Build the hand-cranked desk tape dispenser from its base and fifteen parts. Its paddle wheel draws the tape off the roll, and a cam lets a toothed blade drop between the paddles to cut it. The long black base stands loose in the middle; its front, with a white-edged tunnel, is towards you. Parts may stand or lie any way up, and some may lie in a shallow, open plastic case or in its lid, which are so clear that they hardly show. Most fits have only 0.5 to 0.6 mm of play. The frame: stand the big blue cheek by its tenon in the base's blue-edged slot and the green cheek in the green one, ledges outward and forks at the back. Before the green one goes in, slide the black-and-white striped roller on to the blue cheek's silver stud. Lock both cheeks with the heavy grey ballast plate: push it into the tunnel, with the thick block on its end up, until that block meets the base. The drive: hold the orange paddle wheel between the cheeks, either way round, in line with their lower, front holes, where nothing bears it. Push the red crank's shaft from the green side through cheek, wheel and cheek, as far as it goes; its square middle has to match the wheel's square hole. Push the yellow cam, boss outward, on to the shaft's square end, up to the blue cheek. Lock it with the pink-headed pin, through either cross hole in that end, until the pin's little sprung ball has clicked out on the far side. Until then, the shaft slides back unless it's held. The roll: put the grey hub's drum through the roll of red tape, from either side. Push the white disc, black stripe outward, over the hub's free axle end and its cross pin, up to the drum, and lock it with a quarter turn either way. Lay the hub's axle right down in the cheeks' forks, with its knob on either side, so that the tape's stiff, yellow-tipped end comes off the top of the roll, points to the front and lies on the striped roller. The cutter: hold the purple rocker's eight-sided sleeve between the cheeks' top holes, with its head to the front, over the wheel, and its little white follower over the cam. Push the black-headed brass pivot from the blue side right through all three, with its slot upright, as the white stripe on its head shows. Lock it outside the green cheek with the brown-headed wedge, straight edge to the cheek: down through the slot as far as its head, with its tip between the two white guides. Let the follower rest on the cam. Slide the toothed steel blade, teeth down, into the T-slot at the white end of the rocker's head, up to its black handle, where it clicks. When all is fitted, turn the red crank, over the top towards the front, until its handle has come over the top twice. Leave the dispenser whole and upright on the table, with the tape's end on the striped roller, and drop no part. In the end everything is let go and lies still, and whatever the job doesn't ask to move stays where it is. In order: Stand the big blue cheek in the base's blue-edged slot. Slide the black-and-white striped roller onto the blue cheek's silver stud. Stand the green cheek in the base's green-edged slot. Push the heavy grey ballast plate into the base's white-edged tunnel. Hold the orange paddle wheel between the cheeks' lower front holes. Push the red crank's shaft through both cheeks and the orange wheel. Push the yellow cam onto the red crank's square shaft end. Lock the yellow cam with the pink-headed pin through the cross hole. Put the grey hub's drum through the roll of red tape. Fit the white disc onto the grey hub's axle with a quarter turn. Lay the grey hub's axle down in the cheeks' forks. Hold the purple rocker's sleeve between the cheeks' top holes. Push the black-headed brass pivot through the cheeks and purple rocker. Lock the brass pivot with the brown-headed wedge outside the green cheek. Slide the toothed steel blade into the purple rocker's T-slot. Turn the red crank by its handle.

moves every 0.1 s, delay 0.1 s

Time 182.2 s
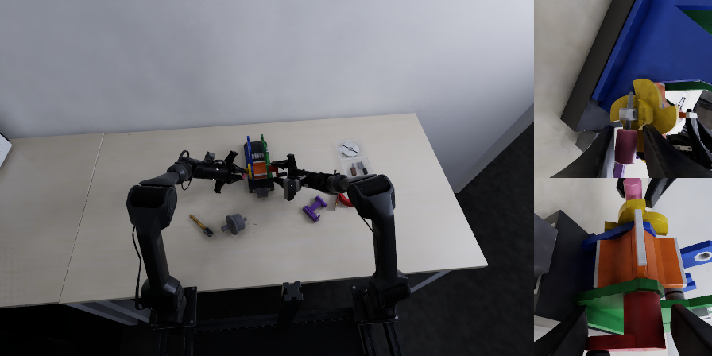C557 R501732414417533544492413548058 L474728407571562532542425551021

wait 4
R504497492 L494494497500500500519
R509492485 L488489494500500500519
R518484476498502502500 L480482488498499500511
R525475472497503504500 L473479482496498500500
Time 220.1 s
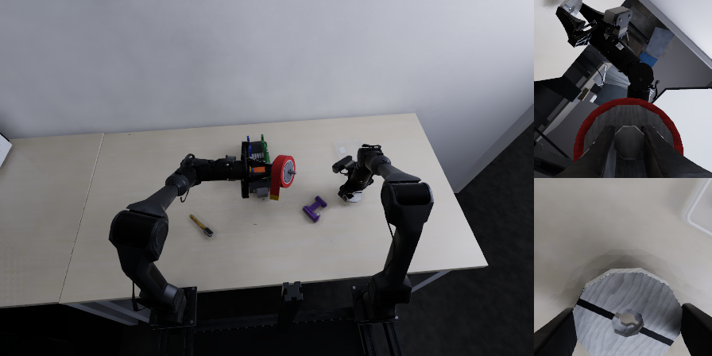C557 R574738396498600501583501556071 L501682382596521518502428569019

R452436481503530529490
R447436476502533534490
R446437474500533538490
R448436474499534539490
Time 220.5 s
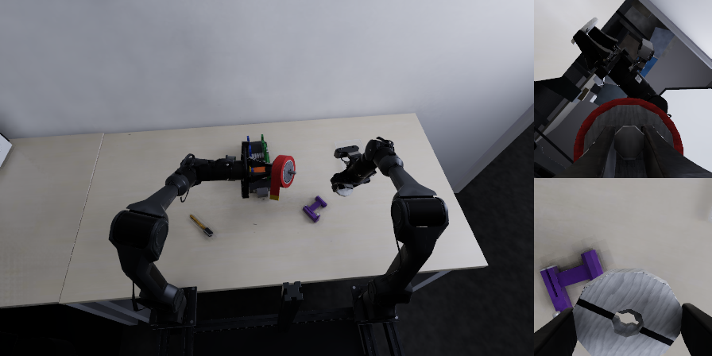C557 R558718390468594510592528527071 L501682382596521518502428569019

R452433477499533541490
R455431479499532542490
R459429481498530544490
R462427483497529545490
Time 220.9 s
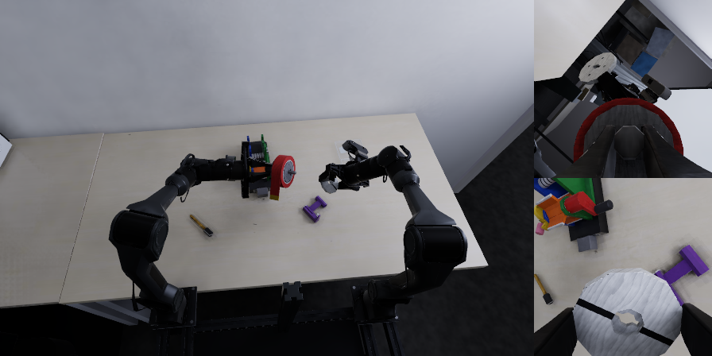C557 R542697382437574525575566494071 L501682382596521518502428569019

R463428483495525545490
R463430482494521545490
R463451482493512535490
R462470481493503525490
